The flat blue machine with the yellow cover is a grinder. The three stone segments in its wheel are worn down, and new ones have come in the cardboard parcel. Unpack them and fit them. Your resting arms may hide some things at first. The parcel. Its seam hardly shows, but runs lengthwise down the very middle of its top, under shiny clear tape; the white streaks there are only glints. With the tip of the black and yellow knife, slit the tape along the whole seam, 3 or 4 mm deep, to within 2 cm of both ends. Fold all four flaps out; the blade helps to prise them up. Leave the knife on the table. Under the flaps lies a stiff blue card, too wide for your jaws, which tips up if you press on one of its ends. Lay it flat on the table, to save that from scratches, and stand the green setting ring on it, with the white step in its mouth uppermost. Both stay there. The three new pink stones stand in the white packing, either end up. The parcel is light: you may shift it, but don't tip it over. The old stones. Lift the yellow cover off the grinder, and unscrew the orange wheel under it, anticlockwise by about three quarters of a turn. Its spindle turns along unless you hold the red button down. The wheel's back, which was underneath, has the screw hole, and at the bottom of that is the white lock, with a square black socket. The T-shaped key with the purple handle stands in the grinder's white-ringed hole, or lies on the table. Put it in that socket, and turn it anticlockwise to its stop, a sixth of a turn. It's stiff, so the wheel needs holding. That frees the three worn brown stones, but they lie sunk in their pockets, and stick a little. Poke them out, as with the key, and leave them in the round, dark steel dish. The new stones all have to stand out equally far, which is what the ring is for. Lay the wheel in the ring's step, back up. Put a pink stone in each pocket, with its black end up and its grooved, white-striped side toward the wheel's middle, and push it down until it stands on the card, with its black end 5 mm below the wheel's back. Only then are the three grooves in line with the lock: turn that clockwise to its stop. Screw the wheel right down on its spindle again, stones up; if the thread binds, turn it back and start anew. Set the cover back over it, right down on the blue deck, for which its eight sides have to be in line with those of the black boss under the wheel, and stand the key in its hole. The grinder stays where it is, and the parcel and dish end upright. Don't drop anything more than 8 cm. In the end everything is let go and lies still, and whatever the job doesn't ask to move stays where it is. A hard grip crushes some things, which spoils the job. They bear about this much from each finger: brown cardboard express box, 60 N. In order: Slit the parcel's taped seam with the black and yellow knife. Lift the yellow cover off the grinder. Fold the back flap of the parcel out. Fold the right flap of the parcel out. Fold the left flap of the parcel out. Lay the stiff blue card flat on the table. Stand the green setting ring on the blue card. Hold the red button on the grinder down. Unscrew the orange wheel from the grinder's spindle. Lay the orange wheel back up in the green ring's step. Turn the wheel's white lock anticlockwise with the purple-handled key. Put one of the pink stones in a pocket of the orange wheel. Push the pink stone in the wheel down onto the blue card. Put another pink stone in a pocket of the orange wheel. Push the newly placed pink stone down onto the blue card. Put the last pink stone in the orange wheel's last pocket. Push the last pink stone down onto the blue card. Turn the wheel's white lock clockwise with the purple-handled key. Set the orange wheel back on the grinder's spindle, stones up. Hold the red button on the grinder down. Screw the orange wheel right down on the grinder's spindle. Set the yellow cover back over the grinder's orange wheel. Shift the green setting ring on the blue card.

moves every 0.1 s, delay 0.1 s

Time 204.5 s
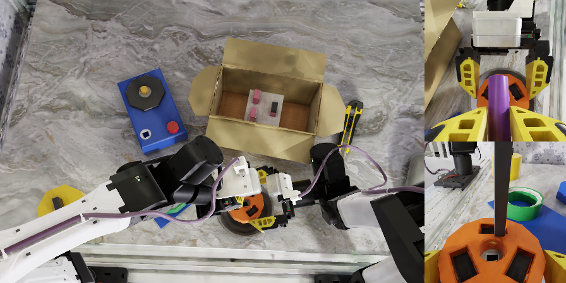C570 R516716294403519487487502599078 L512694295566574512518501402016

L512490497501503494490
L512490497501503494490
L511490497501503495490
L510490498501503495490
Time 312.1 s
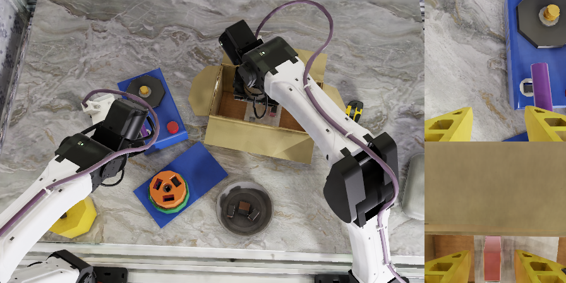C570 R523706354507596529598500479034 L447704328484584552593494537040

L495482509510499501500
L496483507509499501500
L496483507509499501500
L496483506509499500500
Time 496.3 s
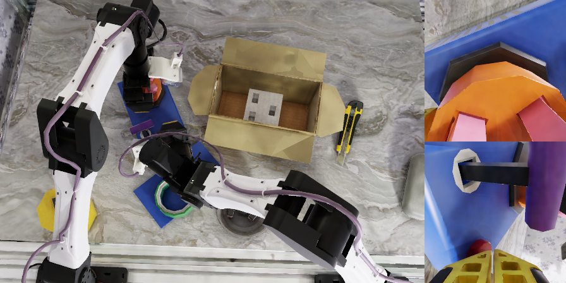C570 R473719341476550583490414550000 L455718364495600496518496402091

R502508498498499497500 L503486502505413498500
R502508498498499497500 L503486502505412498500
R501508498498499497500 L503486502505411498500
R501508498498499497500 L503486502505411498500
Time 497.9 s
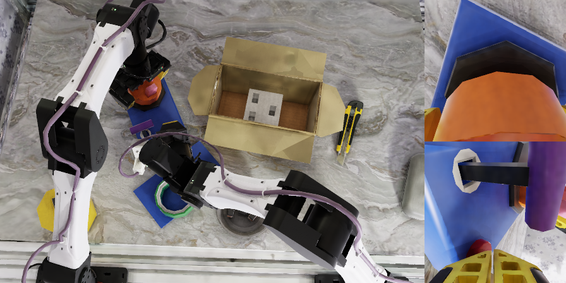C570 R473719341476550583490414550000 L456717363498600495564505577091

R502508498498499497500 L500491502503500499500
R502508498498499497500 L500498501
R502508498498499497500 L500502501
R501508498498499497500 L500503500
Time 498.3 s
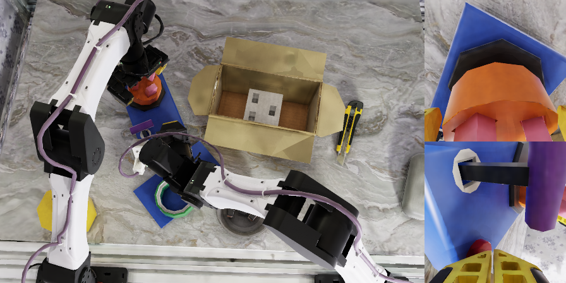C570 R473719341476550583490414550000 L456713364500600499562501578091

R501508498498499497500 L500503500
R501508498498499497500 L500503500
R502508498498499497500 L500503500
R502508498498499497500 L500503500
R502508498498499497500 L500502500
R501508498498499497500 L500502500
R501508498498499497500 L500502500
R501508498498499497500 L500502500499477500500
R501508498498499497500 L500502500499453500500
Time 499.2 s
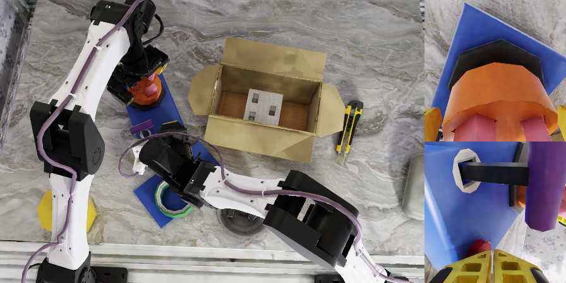C570 R473719341476550583490414550000 L456713364500600499562501579091

R502508498498499497500 L500502500499433500500
R502508498498499497500 L500502500499423500500
R501508498498499497500 L500502499499441500500
R501508498498499497500 L500502500499461500500
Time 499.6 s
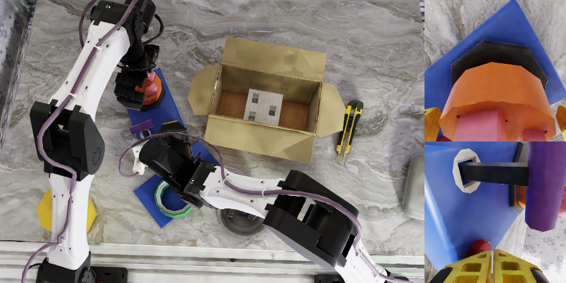C570 R473719341476550583490414550000 L456713364500600499513501599091

R502508498498499497500 L500502499499479500500
R502508498498499497500 L500502499499488500500
R501508498498499497500 L500502499499492500500
R501508498498499497500 L500502499499495500500
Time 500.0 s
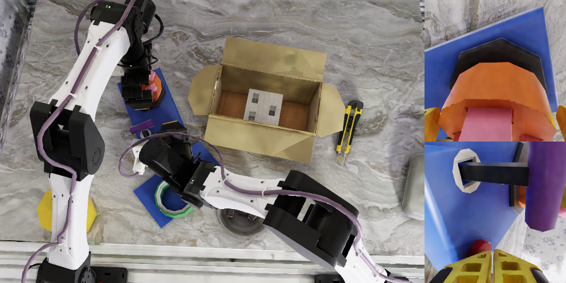C570 R473719341476550583490414550000 L456713364500600499490501600091

R501508498498499497500 L500502499499497500460
R502508498498499497500 L500502499499499500460
R501508498498499497500 L500502501500500500460
R502508498498499497500 L500502502500500500460
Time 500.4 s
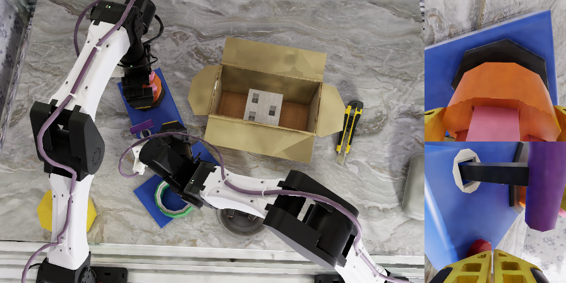C570 R473719341476550583490414550000 L456713363500600498486502599080

R501508498498499497500 L500502502500500500460
R501508498498499497500 L500502501
R502508498498499497500 L500502501
R502508498498499497500 L500505502
R501508498498499497500 L500507502
R501508498498499497500 L500507501500522500490
R502508498498499497500 L500507501500543500490
R502508498498499497500 L500507501500560500490
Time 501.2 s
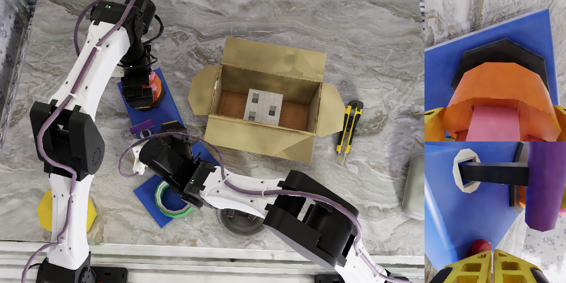C570 R473718341477550583490414550000 L456713363500600498492502600080

R501508498498499497500 L500507502501572500490
R501508498498499497500 L501507502501579501490
R501508498498499497500 L501507501501580501490
R501508498498499497500 L501506501501581501490
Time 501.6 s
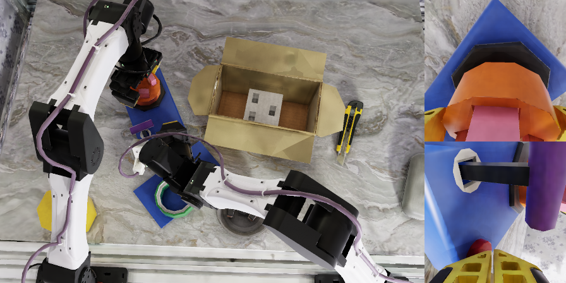C570 R473719341477550583490414550000 L455714363501600497549502587080

R501507498498499497500 L500506501501582501490
R501507498498499498500 L501506501501582501490
R501507498498499498500 L501506501501583501490
R501507498498499497500 L501506501500561501490
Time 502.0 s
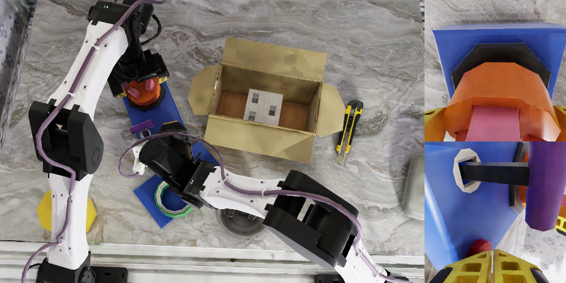C570 R473719341477550583490414550000 L455714363500600498595501532080

R501507498498499498500 L501507501500541501490
R501507498498499498500 L502506501500545500490
R501507498498499498500 L502506501500556500490
R501507498498499498500 L502506501500568501490
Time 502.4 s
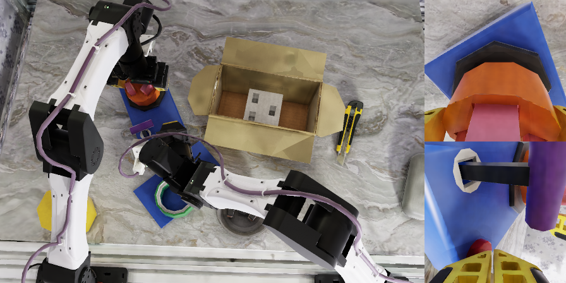C570 R473719341477550583490414550000 L455714364499600498599500487080

R501507498498499498500 L502506500500577500490
R501507498498499498500 L503506500500581500490
R501507498498499498500 L502506499499581500490
R501507498498499498500 L502505499499583500490
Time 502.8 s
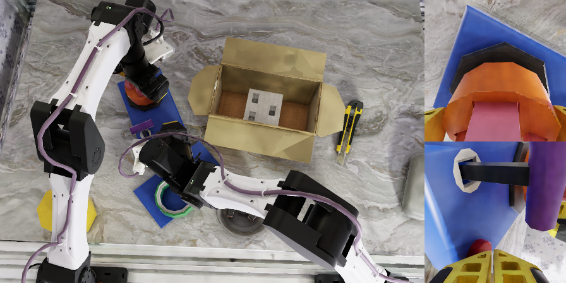C570 R473719341477550583490414550000 L455714364498600499578501437079

R501507498498499498500 L502505498499583500490
R501507498498499498500 L501505499499584500490
R501508498498499497500 L501505498499587500490
R501511498498498497500 L501505498499568500490
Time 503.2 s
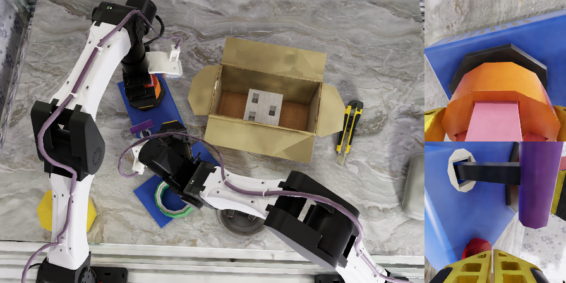C570 R473717341477549584491413549000 L455715364499600500512500401079

R501512498497498497500 L500504499499547500490
R501509499498498498500 L500504499499527500490
R501507499 L500504499500516500490
R501507499 L500504499500513501490
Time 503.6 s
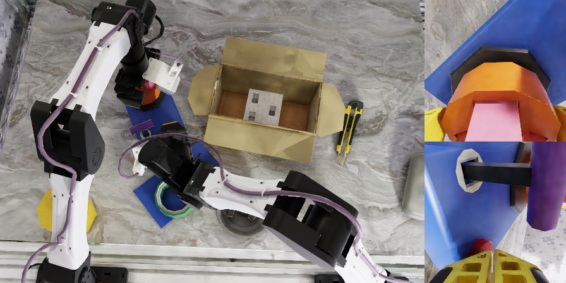C570 R473719341477550583490414549000 L456715364500600499472499404079

R501507499 L500504499500510501490
R501507499 L500504499500508501490
R501507499 L501504499500506501490
R501507499 L501504499500506501490
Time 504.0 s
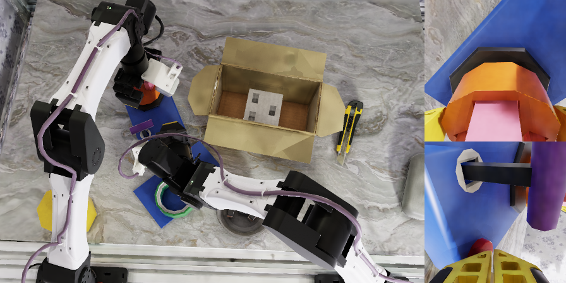C570 R473719341477550583490414549000 L456715364500600499467499406079

R501507499 L500504499500505501490
R501507499 L500504499499504501490
R501507499 L500504499499503501490
R501507499 L500504499
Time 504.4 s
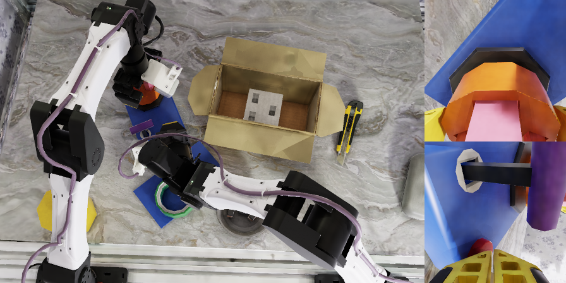C570 R473719341477550583490414549000 L456715364500600499465499406079

R501507499 L499504499
R501507499 L499504499
R501507499 L499504499
R501507499 L499504499
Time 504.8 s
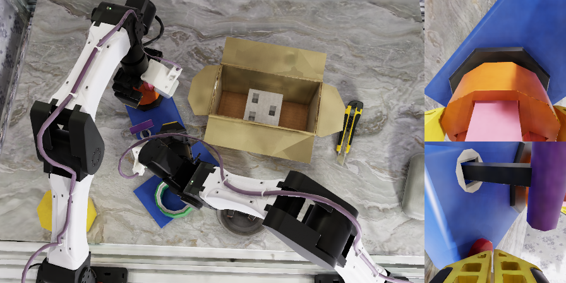C570 R473719341477550583490414549000 L456715364500600499463499407079

R501507499 L499502499
R501507499 L499500499
R501507499 L499500499499500501514
R501507499 L499500499499499500514
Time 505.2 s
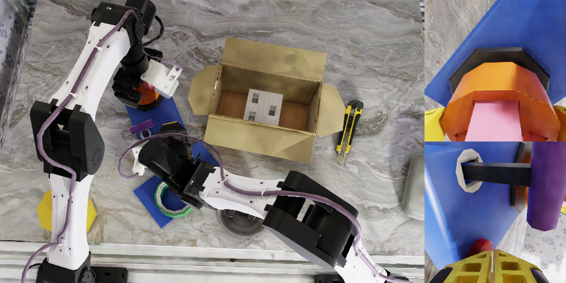C570 R473719341477550583490414549000 L456715364500600499463499407079

R501507499 L499500499499499500513
R501507499 L499500498
R501507499 L499500497498497501500
R501507499 L499500496498497501500
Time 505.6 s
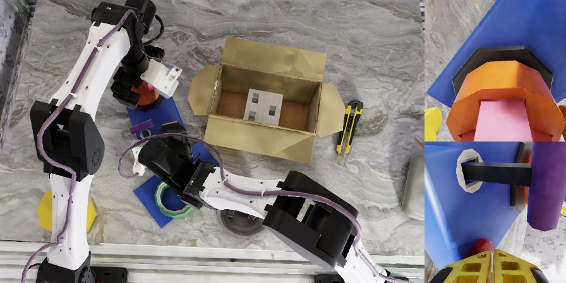C570 R473719341477550583490414549000 L456715365500600501460500408091

R501507499 L499500496498497501500
R501506499 L499499497499497500500
R501507499 L499499497499476500500
R501507499 L500499497499455500500
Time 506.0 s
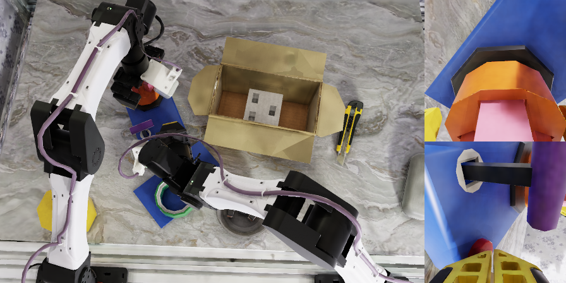C570 R473719341477550583490414549000 L456715365500600500462500407091

R501507499 L500499497499438500500
R501507499 L500499497499429500500
R501506499 L499499497499425500500
R501507499 L499498497499423500500
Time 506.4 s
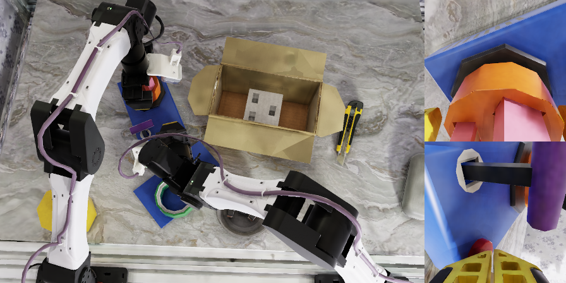C570 R473719341477550583490414549000 L455715365499600500516500401091

R501507499 L499498497499422500500
R501506499 L499498498499422500500
R501507499 L500498499499422500500
R501507499 L500497500500422500500
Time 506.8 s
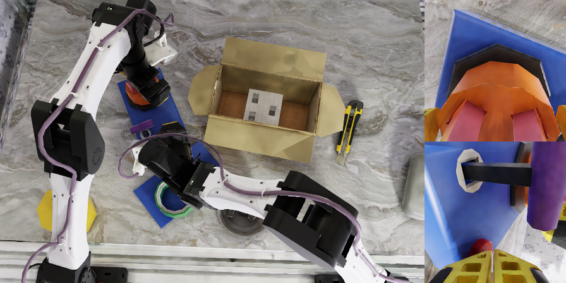C570 R473719341477550583490414549000 L455716364499600498578500437091

R501507499 L500496501501421500500
R501507499 L500495501501421500500
R501507499 L501495501501421500500
R501507499 L501494501501421500500
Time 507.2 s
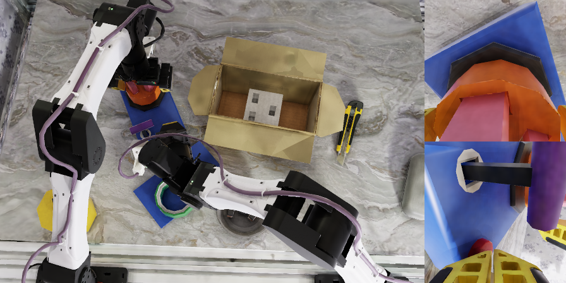C570 R473719341477550583490414549000 L455716364499600497600501507092

R501507499 L501494501501443500500
R501507499 L501495501501464500500
R501507499 L501495501501482500500
R501506499 L501495501501490499500
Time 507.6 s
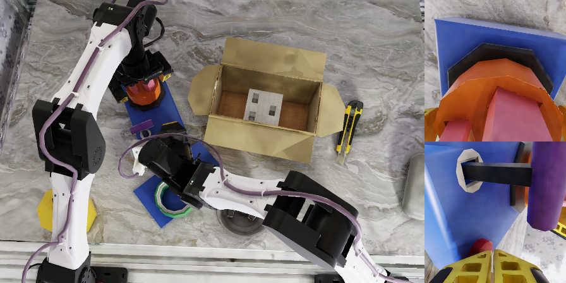C570 R473719341477550583490414549000 L456716363499600497583502556092

R501507499 L500495501501495499500
R501506499 L500495501501497499500
R501507499 L501495501501499499460
R501507499 L501495501501500499460
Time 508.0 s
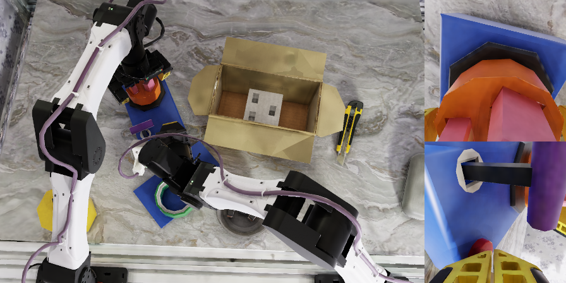C570 R473719341477550583490414549000 L456716363499600497579503561085

R501506499 L501495501501500499460
R501506499 L501496501501501499460
R501507499 L501496501501501499460
R501507499 L501496501
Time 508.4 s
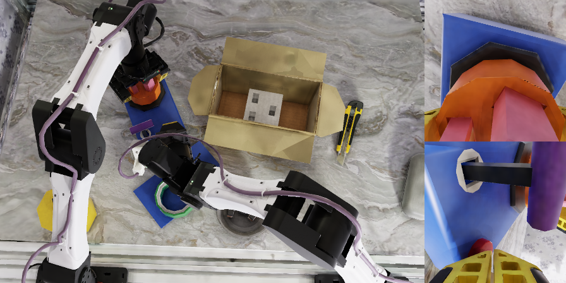C570 R473719341477550583490414549000 L456716363499600497579503562078

R501507499 L501496501
R501506499 L501498501
R501506499 L501499501
R501507499 L500499501501520500490
R501507499 L500499501501539500490
R501507499 L501499501501556499490
R501507499 L501499501501565499490
R501506499 L501499501501570499490
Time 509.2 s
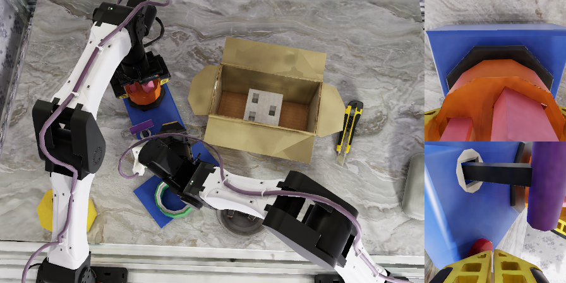C570 R473719341477550583490414549000 L455716363499600497594502534078

R501507499 L501499501501573499490
R501507499 L501498501501575499490
R501507499 L501498501501577499490
R501507499 L502499501501557499490
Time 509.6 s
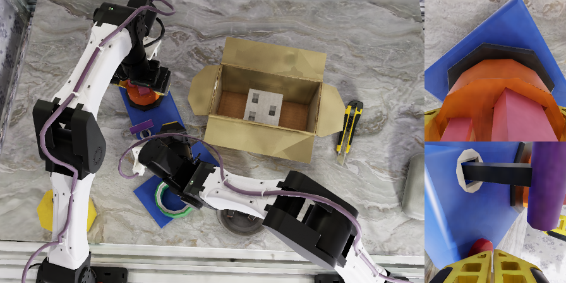C570 R473719341477550583490414549000 L455716363498600497596501472078

R501507499 L502500502502538499490
R501507499 L502499502502541499490
R501507499 L502499502502553498490
R501507499 L502499502501564498490
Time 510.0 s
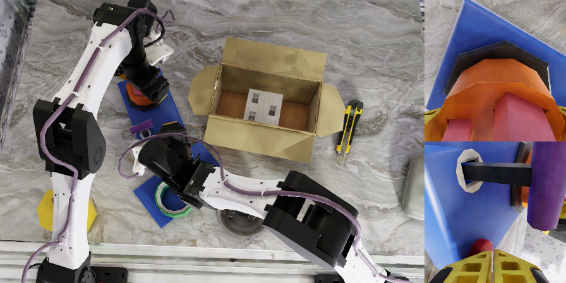C570 R473719341477550583490414549000 L455716364497600497576500435078

R501507499 L503499501501571498490
R501507499 L503499501501575498490
R501507499 L503499501501578497490
R502509499498499497500 L504499500500580496490
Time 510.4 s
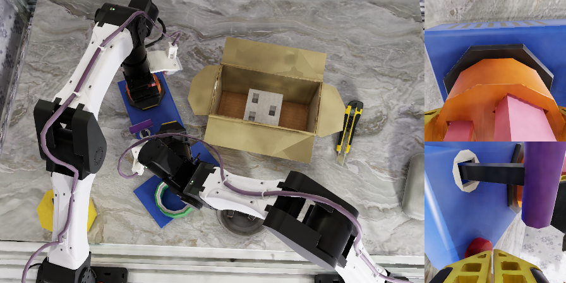C570 R473718341476549584491413549000 L454716364495600498529500404078

R503511499497499497500 L504499499499579496490
R503506500 L504499498499558496490
R505510499498499497500 L504499496499541497490
R505511499497499496500 L504499495498524497490
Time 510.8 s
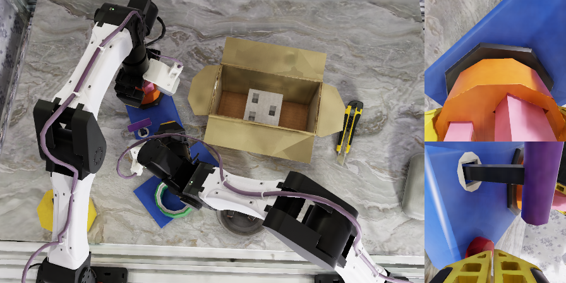C570 R472718341475550583491413549000 L454716366496600500468499405078

R505508500498500497500 L504499494498513497490
R505506501499500497500 L504499494499507497490
R504506501 L504499494499506497490
R505506501 L504499494499506498490
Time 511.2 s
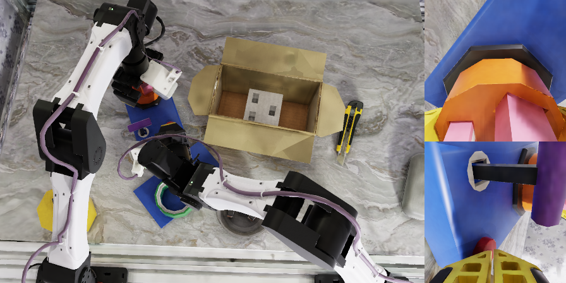C570 R472719341475551583490414550000 L455716366497600500458499409078

R504505501 L504499494499506498490
R504505501 L504499494499506498490
R504505501 L503499494499506498490
R504505501 L503499494499506498490
R505505501 L503499494499506498490
R505505501 L504499494499506498490
R504505501 L504499494499506498490
R504505501 L504499494499506498490
R504505501 L503499494499506498490
R504505501 L503499494499506498490
R506498500498500496500 L503499494499506498490
R508490499497500495500 L503499494499506498490
R509482496498500495500 L504499494499506498490
R510474492498500495500 L504499494499506498490
R508464488500501499500 L503499491497506498515
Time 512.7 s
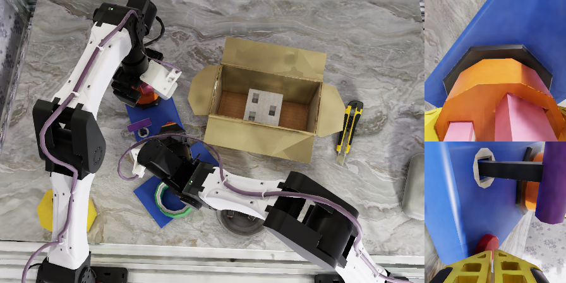C570 R473719340477554581486416552000 L455716366497600500457499410078

R505455486502501503500 L501499487495505499515
R499450492505502508500 L502484491498503498514
R486435500510502516500 L502469496502502499500
R478425507513502521500 L502470499503501499500
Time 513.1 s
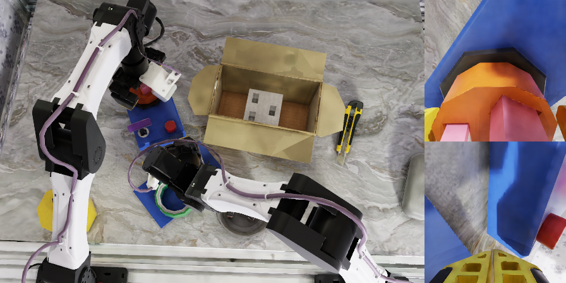C570 R481727333487566574472426561000 L455715365498600499454498411091

R476424510514502522500 L502479498
R477426510514503521500 L499491493
R477428510514503521500 L499495492
R478431511513503520500 L500495494
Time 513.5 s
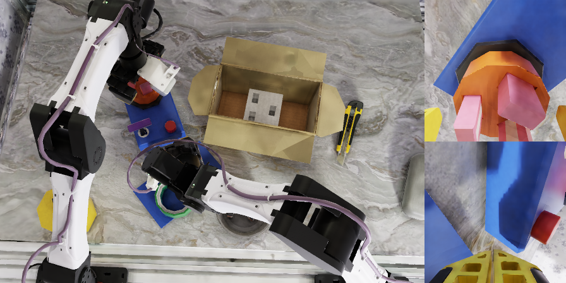C570 R481725333485566574472425561000 L455710366499600501453501412091

R481439512512503518500 L500493495
R484451513511503516500 L500478498506500498500
R487466511508502513500 L500463500513500497500
R491481508505501508500 L501457502517500496500
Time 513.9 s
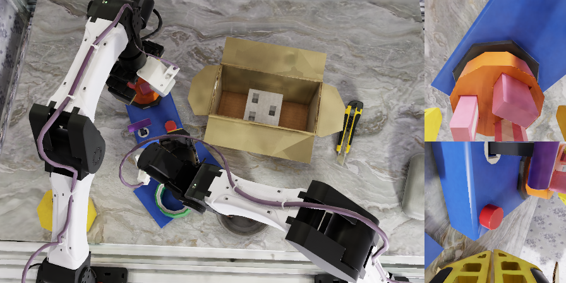C570 R478712334480558579482418555000 L455708364499600501453501412091

R493491505503500505500 L500463507520493495500
R495496503502500503500 L497478510520486494500
R497499502 L493495502515479494495
L490502497512475494495
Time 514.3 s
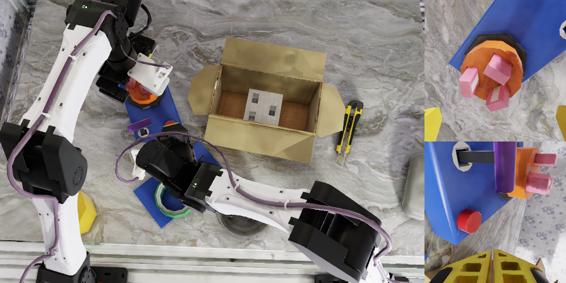C570 R476708336477553582487415552000 L454697360503599515458514411091

R500503500 L487500495511472494493
R501504500 L484497495511470494495
R501504499 L482495494512469495493
R501504499 L481495493511469495495
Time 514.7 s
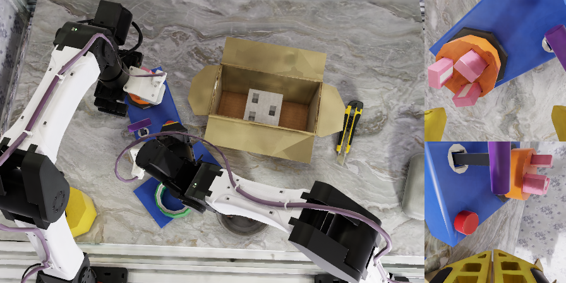C570 R475708336477552582488415551000 L450699353503598518480518404083

R501504499 L480494493511469495494
R501504499 L479493495511468496500
R501504499 L477492495510468496494
R501504500 L477491495510468496495
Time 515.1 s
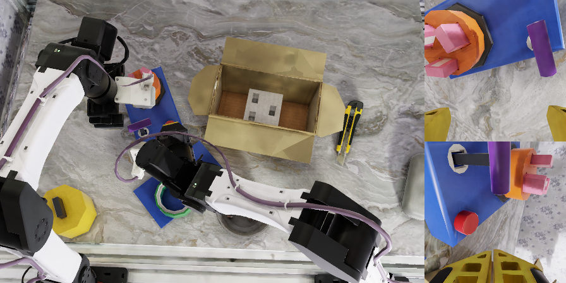C570 R475708336477552582488415551000 L445697345503597522506522403075

R501503499 L476490495511468496493
R501503499 L476489495511468496495
R501503499 L477489497511469496493
R501503500 L477490498511469496495
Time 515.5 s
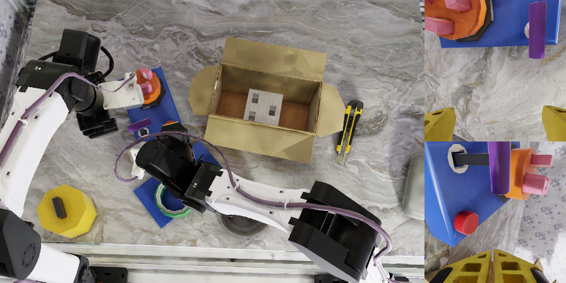C570 R475708336477552582488415551000 L439694339501596527533525409067

R501503500 L478493498511468497494
R501503499 L478494497511468497500
R501503500 L479496497512468497493
R501503499 L478497497512468497495
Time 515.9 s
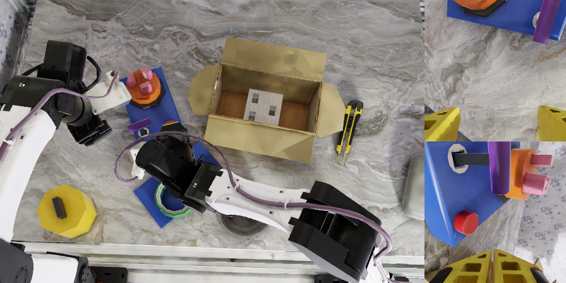C570 R475708336477552582488415551000 L434692334497595531557527422060

R501503499 L479500496512468497494
R501503500 L479501495512468497500
R501503500 L480503493512467497494
R501503499 L480504492513467498495
